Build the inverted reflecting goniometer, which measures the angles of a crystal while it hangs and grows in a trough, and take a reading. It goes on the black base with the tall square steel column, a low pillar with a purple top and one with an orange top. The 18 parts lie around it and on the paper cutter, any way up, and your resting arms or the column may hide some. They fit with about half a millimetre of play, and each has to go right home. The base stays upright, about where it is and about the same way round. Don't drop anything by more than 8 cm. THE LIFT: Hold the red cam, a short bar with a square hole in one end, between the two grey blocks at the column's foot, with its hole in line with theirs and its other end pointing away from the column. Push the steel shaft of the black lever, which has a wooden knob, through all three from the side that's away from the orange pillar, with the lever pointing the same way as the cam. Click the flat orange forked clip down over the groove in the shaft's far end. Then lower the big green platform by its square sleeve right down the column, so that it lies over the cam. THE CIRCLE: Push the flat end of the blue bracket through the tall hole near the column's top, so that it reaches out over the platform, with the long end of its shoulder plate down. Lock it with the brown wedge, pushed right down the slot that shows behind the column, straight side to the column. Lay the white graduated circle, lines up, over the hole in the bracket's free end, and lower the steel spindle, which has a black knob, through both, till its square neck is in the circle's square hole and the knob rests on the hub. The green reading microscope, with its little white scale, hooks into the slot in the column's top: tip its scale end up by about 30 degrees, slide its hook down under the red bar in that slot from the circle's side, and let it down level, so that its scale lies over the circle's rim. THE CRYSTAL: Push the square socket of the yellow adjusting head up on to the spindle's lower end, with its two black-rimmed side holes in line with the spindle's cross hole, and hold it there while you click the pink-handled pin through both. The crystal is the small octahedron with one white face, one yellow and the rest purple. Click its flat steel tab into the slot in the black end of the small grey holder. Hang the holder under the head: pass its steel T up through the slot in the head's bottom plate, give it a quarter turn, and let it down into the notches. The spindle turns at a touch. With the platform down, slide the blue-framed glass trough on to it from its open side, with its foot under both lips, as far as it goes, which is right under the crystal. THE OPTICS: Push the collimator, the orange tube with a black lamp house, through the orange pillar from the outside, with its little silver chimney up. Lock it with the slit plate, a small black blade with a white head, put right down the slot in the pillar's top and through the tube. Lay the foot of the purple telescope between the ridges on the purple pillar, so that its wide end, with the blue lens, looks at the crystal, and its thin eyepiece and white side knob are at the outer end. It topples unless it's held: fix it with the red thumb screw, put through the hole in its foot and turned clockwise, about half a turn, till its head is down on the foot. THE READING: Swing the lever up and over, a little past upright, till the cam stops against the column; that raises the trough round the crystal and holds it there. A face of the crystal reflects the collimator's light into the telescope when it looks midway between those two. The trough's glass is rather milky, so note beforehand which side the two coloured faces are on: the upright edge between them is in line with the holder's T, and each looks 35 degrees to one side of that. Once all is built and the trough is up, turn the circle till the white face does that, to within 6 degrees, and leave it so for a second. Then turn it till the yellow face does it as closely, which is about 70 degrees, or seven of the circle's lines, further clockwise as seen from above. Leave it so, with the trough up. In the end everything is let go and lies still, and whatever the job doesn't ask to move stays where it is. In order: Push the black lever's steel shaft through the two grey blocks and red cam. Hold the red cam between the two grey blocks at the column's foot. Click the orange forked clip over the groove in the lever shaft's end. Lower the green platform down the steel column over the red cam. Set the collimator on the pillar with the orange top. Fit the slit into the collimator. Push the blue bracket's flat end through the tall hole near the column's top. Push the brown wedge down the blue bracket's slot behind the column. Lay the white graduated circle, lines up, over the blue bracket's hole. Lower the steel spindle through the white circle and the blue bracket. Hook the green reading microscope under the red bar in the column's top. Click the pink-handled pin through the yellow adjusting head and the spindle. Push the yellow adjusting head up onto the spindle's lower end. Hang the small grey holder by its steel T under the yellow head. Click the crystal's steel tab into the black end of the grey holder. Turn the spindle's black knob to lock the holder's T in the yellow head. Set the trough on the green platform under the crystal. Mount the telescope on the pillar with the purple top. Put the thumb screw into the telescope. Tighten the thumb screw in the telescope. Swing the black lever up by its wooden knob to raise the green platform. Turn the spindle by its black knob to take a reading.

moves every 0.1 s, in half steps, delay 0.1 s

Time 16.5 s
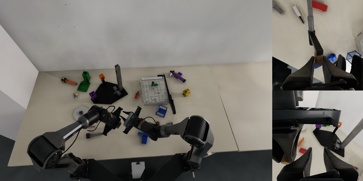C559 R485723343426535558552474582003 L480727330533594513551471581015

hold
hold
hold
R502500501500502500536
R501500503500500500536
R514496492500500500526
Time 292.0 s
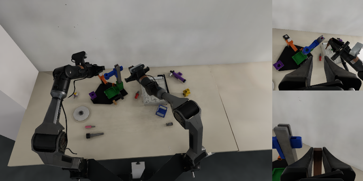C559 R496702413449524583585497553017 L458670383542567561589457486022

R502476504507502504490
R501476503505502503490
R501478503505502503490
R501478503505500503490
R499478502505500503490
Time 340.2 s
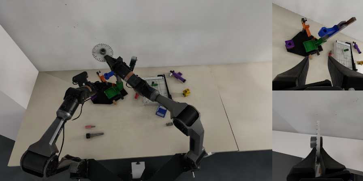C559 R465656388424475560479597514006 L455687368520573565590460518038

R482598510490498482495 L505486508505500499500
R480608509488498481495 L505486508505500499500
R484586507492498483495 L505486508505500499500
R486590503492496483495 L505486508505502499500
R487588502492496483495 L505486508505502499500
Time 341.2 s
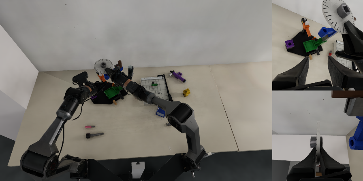C559 R461681390421494560493600501006 L455687368520573565590460518038

R501552505496498491495 L505486508505500499500
R503550507496498491496 L505486508505500499500
R505548508496498491495 L505488508505500499500
R504544509498498492496 L505486508505502499500
R505544508498500492495 L505486508505502499500
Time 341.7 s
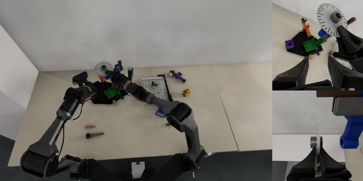C559 R461686390420498560496600498006 L455687368520573565590460518038

R505542508498500492495 L505488508505502499500
R504534505500500493495 L505486508505502499500
R504528505500500493495 L505486508505502499500
R502526504 L505486508505500499500
R504526505 L505486508505500499500
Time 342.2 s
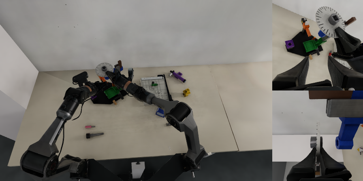C559 R461688390420499560497600497006 L455687368520573565590460518038

R502526504 L505486508505500499500
R502526504 L505486508505502499500
R502526504 L505486508505502499500
R504526505 L505486508505502499500
R502526504 L505486508505500499500
R502522504 L505486508505500499500
R502518501 L505488508505500499500
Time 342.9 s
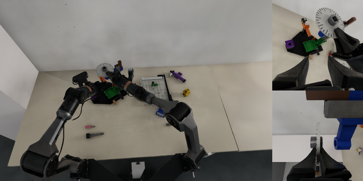C559 R462689391420500560498600497006 L455687368520573565590460518038

R502518501 L505486508505502499500
R502518501 L505486508505502499500
R502516501 L505486508505502499500
R502516501 L505486508507502500500
R502516501 L505486508505502499500
R502516501 L505488508505502499500
R502516501 L505486508505502499500
R501514503 L505486508505500499500
R501510503 L505486508505500499500
R502504501 L505486508505500499500
L505486508505502499500
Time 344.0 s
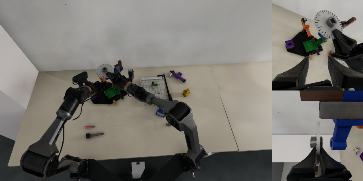C559 R462691391420502560500600497006 L455687368520573565590460518038

L505486508505502499500
L505486508505502499500
L505486508505500499500
R502500497502498501495 L505486508505500499500
R505504496503496502495 L505486508505500499500
R505508496 L505486508505502499500
R504510498 L505486508505502499500
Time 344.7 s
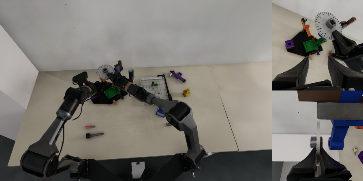C559 R463693391419501559501600499006 L455687368520573565590460518038

R500514500 L505486508505502499500
R498516499 L505488508505502499500
R498518499 L505488508505502499500
R500512500 L505486508505500499500
R499506502 L505486508505500499500
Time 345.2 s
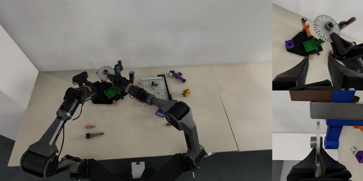C559 R463696390418501558501600499006 L455687368520573565590460518038

L505486508505500499500
L505486508505502499500
R501496503 L505488508505502499500
R501496503 L505486508505502499500
R500496500 L505486508505502499500
R500496500 L505486508505502499500
L505486508505500499500
L505486508505500499500
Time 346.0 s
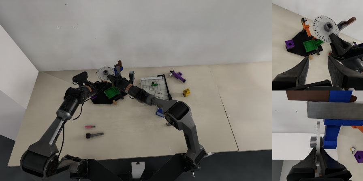C559 R463696390418501558500600499006 L455687368520573565590460518038

L505488508505500499500
L505486508505502499500
L505486508505502499500
L505488508505502499500
R500506500 L505486508505502499500
R500512500 L505486508505500499500
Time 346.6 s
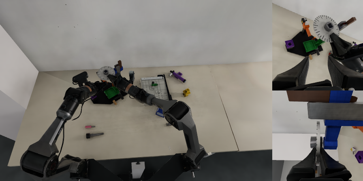C559 R463696390419500558499600499006 L455687368520573565590460518038

R500512500 L505486508505500499500
R500510500 L505486508505500499500
R500506500 L505486508505502499500
R500504500 L505486508505502499500
R500504500 L505488508505502499500
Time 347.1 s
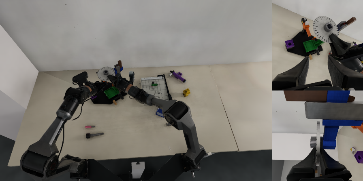C559 R463697390419500558499600499006 L455687368520573565590460518038

L505486508505502499500
L505486508505502499500
L505486508505500499500
L505486508505500499500
L505486508505500499500
L505486508505502499500
L505486508505502499500
L505486508505502499500
L505486508505500499500
R500500500 L505486508505502499500
L505488508505500499500
R500500500500500500524 L505488508505502499500
R500500500500500500524 L505486508505500499500
